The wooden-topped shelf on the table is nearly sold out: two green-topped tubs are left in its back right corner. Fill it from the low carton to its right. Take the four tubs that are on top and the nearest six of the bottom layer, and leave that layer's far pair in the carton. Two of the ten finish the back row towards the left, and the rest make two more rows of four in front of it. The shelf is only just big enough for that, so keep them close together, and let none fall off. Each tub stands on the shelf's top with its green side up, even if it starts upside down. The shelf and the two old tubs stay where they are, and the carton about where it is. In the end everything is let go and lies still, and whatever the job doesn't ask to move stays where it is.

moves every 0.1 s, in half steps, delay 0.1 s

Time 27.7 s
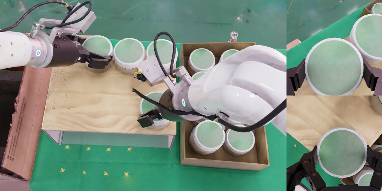C567 R514686321478593530578498562083e581585265 L475685365536580548579501439084e424597263

R500500500500498500515 L498500498500500500514
R502500500500500500512 L498500500500500500511
R502500500
R505482497 L497482495
R507466493 L496462491
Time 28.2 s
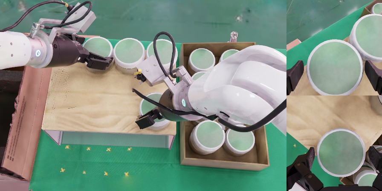C567 R514686321478593530578498563096e583585265 L475684365536580548579500439097e423596263

R525462489501494506500 L500446478502506500500
R543468480502488513500 L508444463502512498500
R539482490500494508500 L504464472502510500500
R535506489502492511500 L517484469502512498500
R542520482503486515500 L538494453503518496500
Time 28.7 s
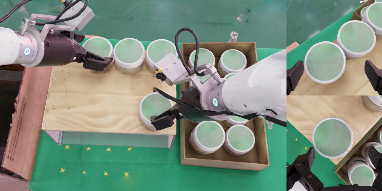C567 R521679319470591529573502568096e595584259 L477674359540579546575501434097e417592260

R562528484501490516500 L542498443501518496500
R553526488505490517500 L540504445500518498500
R553530488509492518500 L544508446501518496500
R556534487509492516500 L546512446501518496500
R553534488511494515500 L544514446503518496500
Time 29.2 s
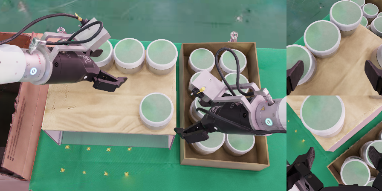C567 R535687315455584529563507577096e615597245 L489674345550577540563500422097e412595256

R553534490513498515500 L548512446503520496500
R553536490515498515500 L544512446500518498500
R547538491518498514500 L546510446501518496500
R542540492516500511500 L545510450503518496500
R534536493513502509500 L537512457500514498500
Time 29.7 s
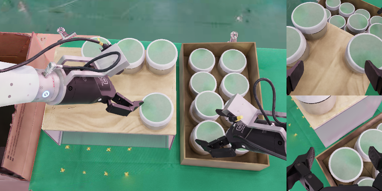C567 R547697312443573538558503581096e627608227 L501676332558575532548500412097e410599254

R518516500507502506500 L521506476500508498500
R510516500505502505500 L517504479500508498500
R507518504509500506500 L521504476500508498500
R511526496505500505500 L521504476500508498500
R508516500505500505500 L518504479500506498500
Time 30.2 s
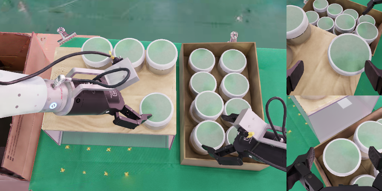C567 R552703312440567544558499581096e629614219 L506678325561574528541501409097e410601253

R504510501 L513504484500504500500
R498512498 L511504488500504500500
R498510500 L510504490500504500500
R496512499 L513504486500506498500
R498514500 L513502484
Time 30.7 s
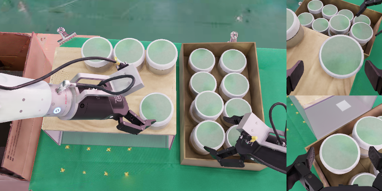C567 R553706312439565545558498581096e628617217 L509678322563573526537501407097e410602253

R496510499 L509502487
R498504500 L506502493
L498504498
L498504498
R496500499
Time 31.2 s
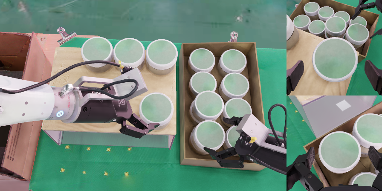C567 R553708312439565545558498581096e627618217 L511678320564573525536501407097e410602253

R496500499
hold
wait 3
R496512501 L508512502
R493520505 L514522503
R491522504 L516524501
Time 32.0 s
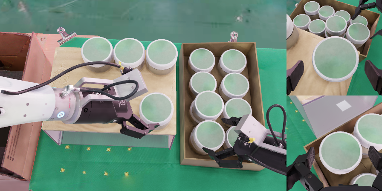C567 R552710312439565545558498582096e627619218 L512680320564573525536501407097e410603253

R495516505 L514518503
R497512504 L510512502
R499510506 L510512502
R497512505 L509512504
R497512504 L511512504
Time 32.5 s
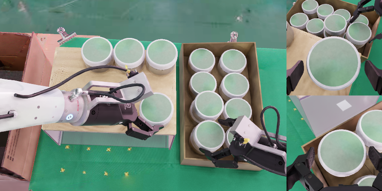C567 R551713313439565545558499582096e625622219 L514684321564573525536500407097e412605254

R497512504 L511512504
R499508504 L508508502
L504502501
hold
hold
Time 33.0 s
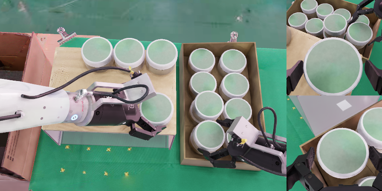C567 R550716313439565545558499582096e624623219 L516686321564573525536500407097e414607254

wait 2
R500498500502500500474 L500500502500502500474
R500498500502500500474 L500500500500502500474
R500500500500500500482 L502498498500500500481
R502500500500500500488 L504498499500500500487
R500500500500500500488 L502496502500502500487
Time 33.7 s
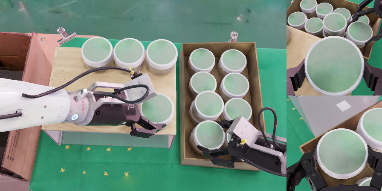C567 R550715313438564545558498581084e624623219 L516686321564573525536500407084e414606255

R500500500500500498488 L500498502500500500487
R500492500 L485478511500496500490
R502484500 L471460523502496500490
R502478502 L458446534502490498490
R499474504 L456444536500486498490
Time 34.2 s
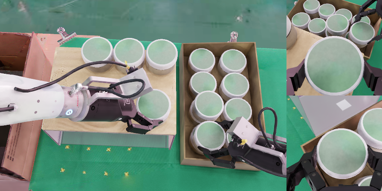C567 R551714312439565545558498581084e625622219 L512682324563573526538501407084e413604255

R500478502 L460450529500488500490
R501478504 L457450530500488500490
R501476504 L452452533500486500490
R499474504 L449452539500486500490
R499484504 L468470526502492500490
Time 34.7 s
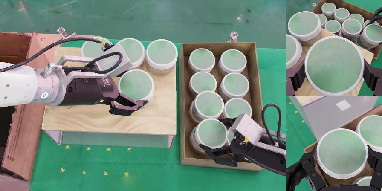C567 R551709313439565545558498581084e627619218 L501670331560573533548500412084e409597253

R500482502 L466476526502492498490
R500476502 L451476531500488500490
R499470504 L436470544500484500490
R499482504 L461478529500490498490
R500480502 L462488525500492498490
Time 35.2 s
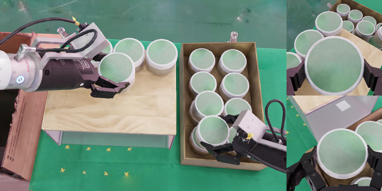C567 R551704313439565545558498581084e628616218 L490664339556573539556501417084e407593252

R498474502 L450492533500490500490
R497466504 L436492542500486500490
R500480502 L462492527500490500490
R499480504 L462494525500490498490
R499474506 L450496535500490500490
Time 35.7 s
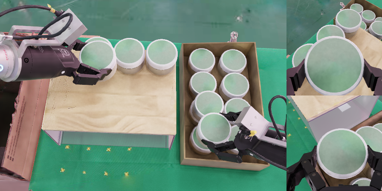C567 R551699313439565545558498581084e629613218 L479663346553573543563501422084e406592251

R498466508 L436498542500486500490
R499480504 L467496524500492498490
R497480505 L469496524500492498490
R496474507 L452498533498488498490
R496466511 L439498541500486500490
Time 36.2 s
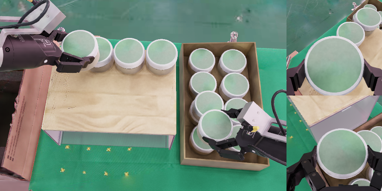C567 R550694314439565545558498581084e630611218 L466663354548573548570501429084e407592252

R499480506 L471494525500492500490
R498482508 L473502523500494498490
R498478510 L457512532500490498490
R495470515 L443520539498484498490
R494480509 L473512521498492500490
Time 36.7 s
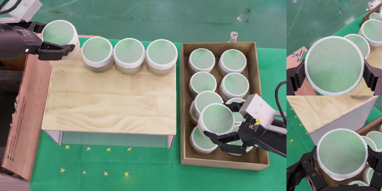C567 R550688316439565545558498581084e630609220 L453665363543573553577501436084e410592254

R494482511 L496530509500494498490
R491478514 L500548508500492498490
R492474519 L485564503498488500490
R493480517 L491552502500490502490
R493484515 L502540500
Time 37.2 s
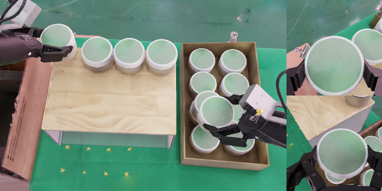C567 R549683319439565545558498581084e629607223 L450675366539573556582500443084e410597254

R493486513 L502534498500498500490
R496488511 L500528498
R496490509 L504520499500498500490
R494490509 L506512499
R494490511 L504514499
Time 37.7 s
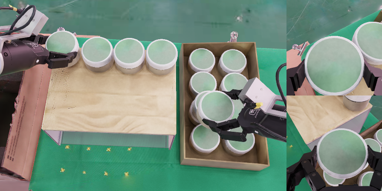C567 R549681321439565545558498581084e628606225 L452681366538573557583501445084e409601253

R494488511 L500516498
R495488513 L504516499
R496490511 L506514499
R494492507 L504508501
R495494503 L502504500
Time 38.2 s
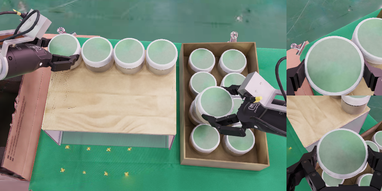C567 R548680323439565545558498581084e627606227 L452685366537573558583501445084e409603252

R497496504
R497496504
R495496503
R498498502
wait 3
R470500506 L500500498500500500514
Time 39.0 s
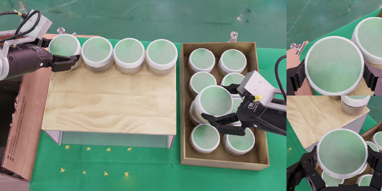C567 R548679324439565545558498581084e627606228 L452685366537573558583501445084e409603252

R441500510498500502490 L500500498500500500514
R445498507 L500500500500500500511
R449498512 L496502497
R440500514 L496502497
R428498512500498500490
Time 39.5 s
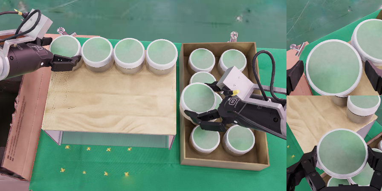C567 R535680326439565545559500581084e623606233 L453684366538572558583501445097e409603252

R432498515 L496492497
R432500515500498500490 L497484495
R428498514 L496478497
R430500514 L493474493
R430498514500498500490 L490468488498502502500
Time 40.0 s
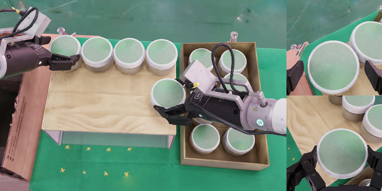C567 R517680329438566543558501581084e615607243 L452681365538573558583500445097e408601252

R430498514 L488466487
R431498517500502498490 L483466482495504505500
R432500515 L480472469493506507500
R430496514e450510533 L480470469494506507500
R430498514502502498490e447512530 L477476463493508507500
